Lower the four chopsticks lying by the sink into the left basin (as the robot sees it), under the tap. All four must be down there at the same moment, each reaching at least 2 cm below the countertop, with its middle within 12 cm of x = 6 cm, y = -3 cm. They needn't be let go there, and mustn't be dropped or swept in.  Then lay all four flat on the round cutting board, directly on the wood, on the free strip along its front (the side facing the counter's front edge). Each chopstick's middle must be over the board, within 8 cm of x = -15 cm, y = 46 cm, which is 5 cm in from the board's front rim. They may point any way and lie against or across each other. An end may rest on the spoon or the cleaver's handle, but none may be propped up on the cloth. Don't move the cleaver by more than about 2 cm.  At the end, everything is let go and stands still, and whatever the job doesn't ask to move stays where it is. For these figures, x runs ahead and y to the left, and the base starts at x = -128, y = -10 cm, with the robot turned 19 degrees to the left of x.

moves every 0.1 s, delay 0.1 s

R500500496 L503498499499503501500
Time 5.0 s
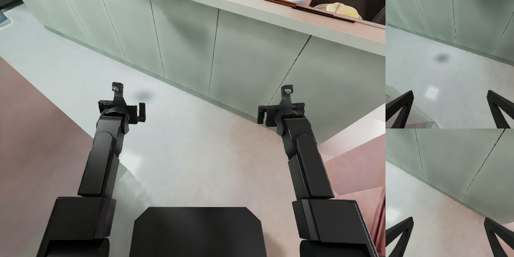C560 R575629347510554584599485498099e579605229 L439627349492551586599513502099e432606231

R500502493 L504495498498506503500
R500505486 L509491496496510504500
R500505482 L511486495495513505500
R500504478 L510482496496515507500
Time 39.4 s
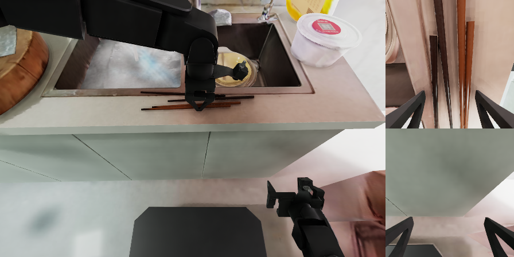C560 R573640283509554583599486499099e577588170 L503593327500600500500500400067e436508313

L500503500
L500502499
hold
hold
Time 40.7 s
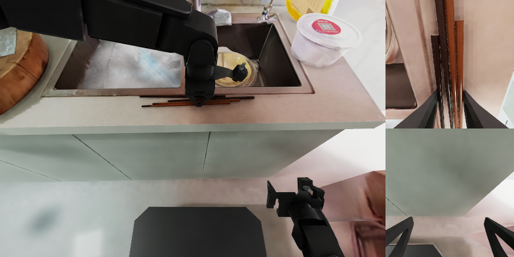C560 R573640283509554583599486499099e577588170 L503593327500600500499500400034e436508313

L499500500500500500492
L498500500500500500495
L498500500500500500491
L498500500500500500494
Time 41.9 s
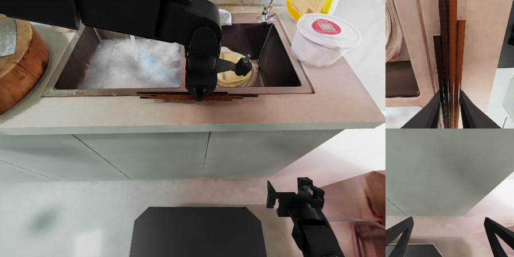C560 R573640283509554583599486499099e577588170 L503587326499600500498500400025e435504312

L499495501
L499495501
L499495501
L499495501
L500495501
L501496501
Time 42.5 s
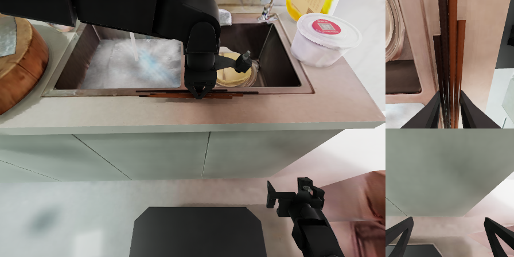C560 R573640283509554583599486499099e577588170 L503586326499600500499500400025e435503312

L501497501
hold
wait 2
L492499507501498501490
L484500513502495501490
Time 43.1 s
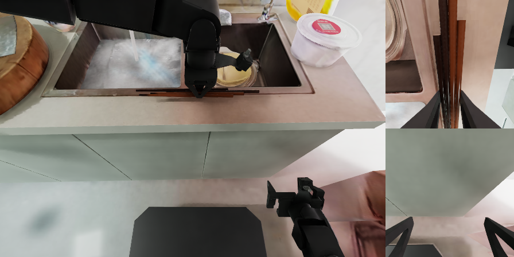C560 R573640283509554583599486499099e577588170 L503585326500600500499500400025e434503312

L474500520503492501490
L468501525504491502490
L468502526505491502490
L468503526504490502490
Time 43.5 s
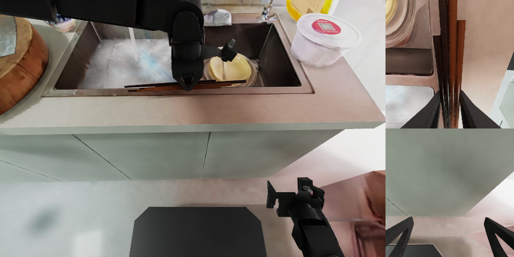C560 R573640283509554583599486499099e577588170 L495584333499600503508503400025e428502310

L467504525504491503490
L465503528505490503490
L477503518503493502490
L476503519503494503490
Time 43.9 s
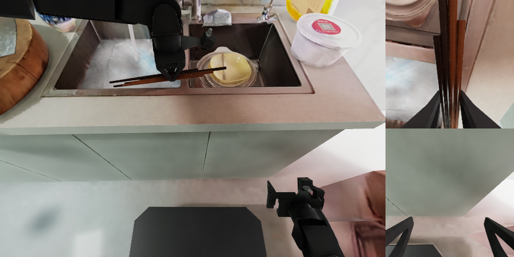C560 R573640283509554583599486499099e577588170 L484584341497600507519508402025e421501308

L473503522503493503490
L464503527504490503490
L473502520504492502490
L475503518503493502490
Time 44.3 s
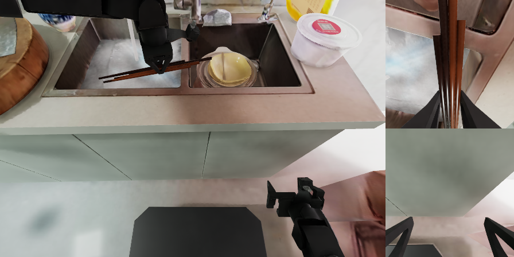C560 R573640283509554583599486499099e577588170 L475584348495599510529511405025e418501306

L473503521503493503490
L463503527504490504490
L472503519503493503490
L474503518503493502490e492506497
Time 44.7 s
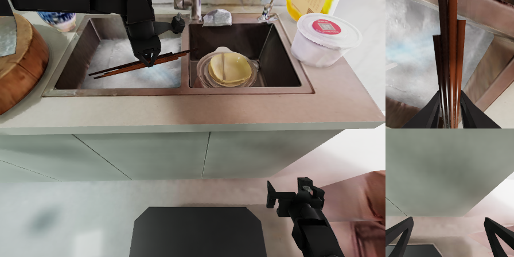C560 R573640283509554583599486499099e578588170 L466584355493599513537515408025e415502305

L472503521504493503490e492508497
L465502526504490502490
L475505516502493501490
L476505517503493502490
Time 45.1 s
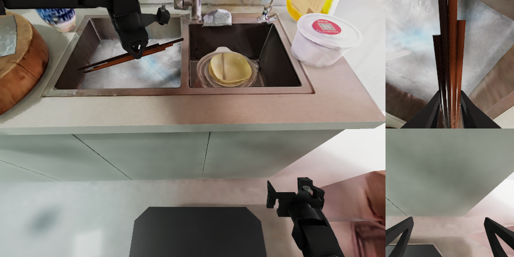C560 R573640283509554583599486499099e578588170 L456583362489598517545520413025e412503303

L473505520503492502490
L466506524503489502490
L475506516502492502490
L479517514502495503490
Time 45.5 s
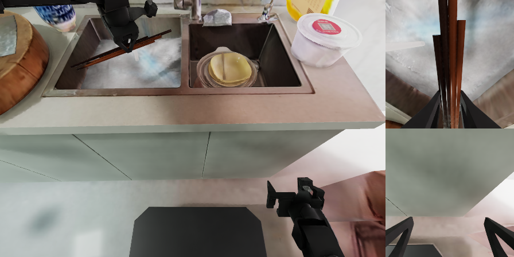C560 R573640283509554583599486499099e578588170 L448583369487597520553524419025e412504303

L480528516502496503490
L478534516500494503490
L486534512500496503490
L498530509e512523508
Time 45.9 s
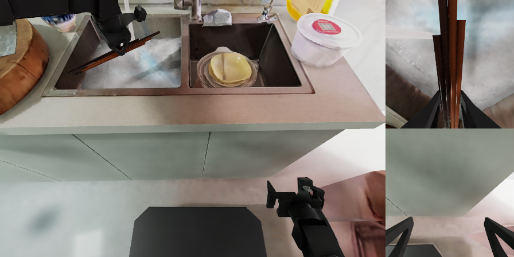C560 R573640283509554583599486499099e578588170 L440590374485597521559526423025e412508304

L502528504e511521507
L504524503
L503517505
L503512504
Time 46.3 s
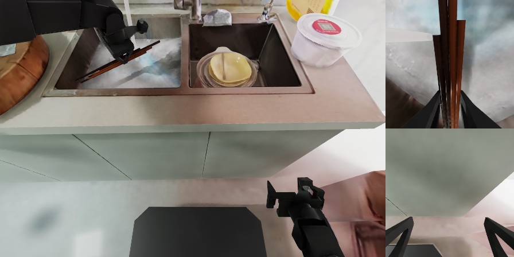C560 R573640283509554583599486499099e578588170 L438600377484597521560526424025e415515306

L503512502
L503513501
L503514502
L504514502
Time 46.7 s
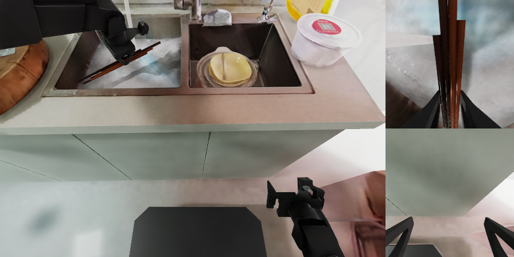C560 R573640283509554583599486499099e578588170 L438602378485596522560526425025e416517307

L503513501
L503512501
L502510500
L503508500
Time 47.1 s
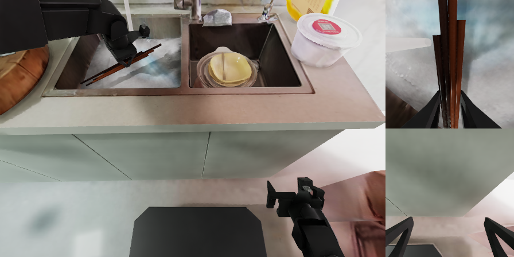C560 R573640283509554583599486499099e578588170 L439605378485596522560526425025e418519307

L503507500499502502490
L503507500
L502507500
L503507499
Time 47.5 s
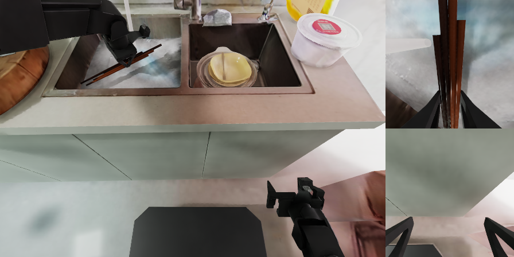C560 R573640283509554583599486499099e578588170 L439605379485596521560526424025e418519308

L502505499
L501502500
hold
hold
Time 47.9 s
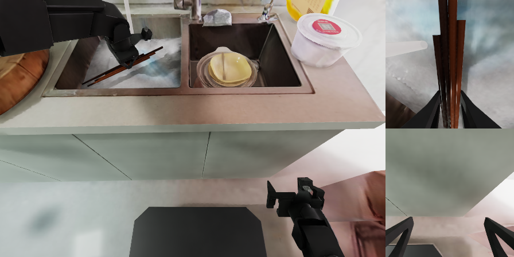C560 R573640283509554583599486499099e578588170 L439607378484596521559527424025e419520308

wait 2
L500491497
L500481494500501500490
L502464488500504499490
L497447487502503499490
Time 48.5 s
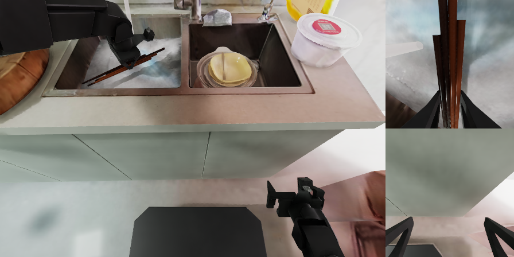C560 R573640283509554583599486499099e578588170 L441604376483596520556526422025e418517307

L492442483502502498490
L496445476500504497490
L492453468501507497490e457479468
L486457463503509498490e453483461
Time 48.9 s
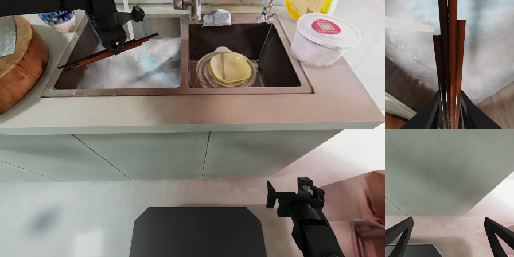C560 R573640283509554583599486499099e578588170 L438584369482596522552528420025e406506300

L480469463503508499490
L481477467503507499490
L484481469503506499490
L490488480502504499490
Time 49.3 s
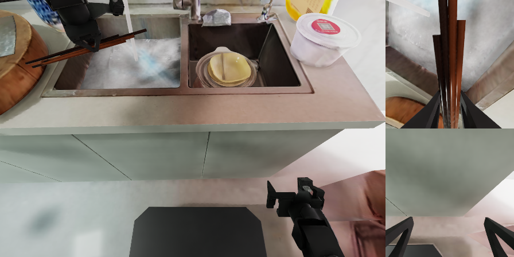C560 R573640283509554583599486499099e578588170 L430574357484595526544531416025e392501287

L488487480502504499490
L483485476502505500490
L477482469503505500490
L483488481502503499490
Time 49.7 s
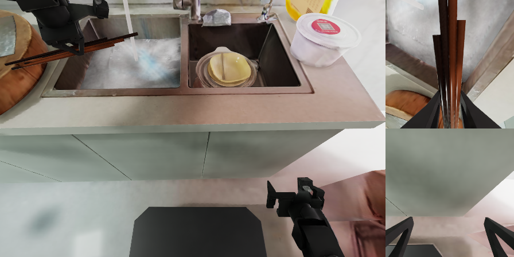C560 R573640283509554583599486499099e578588170 L425569348486595529537533413025e384499278

L486490481502504499490
L480488478503505500490
L473486471503505500490
L480490481
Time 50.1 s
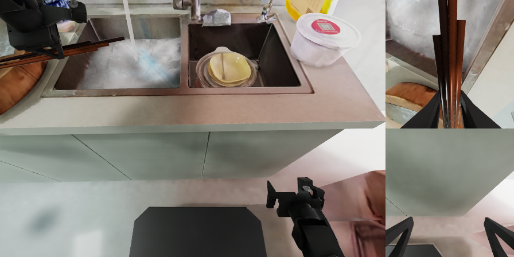C560 R573640283509554583599486499099e578588170 L417566340487594532530535411025e378499268

L483492484501501498490
L479491481501503499490
L468489477502501499490
L478493484
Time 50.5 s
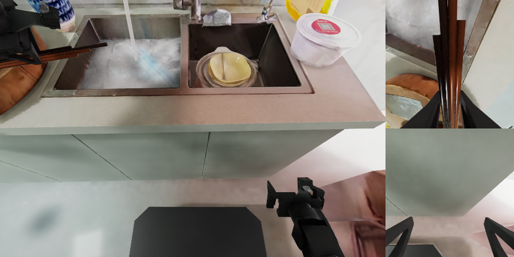C560 R573640283509554583599486499099e578588170 L409564333488594533526535410026e373499257

L479494488
L475494485501502499490
L465493483
L472493490502496499490
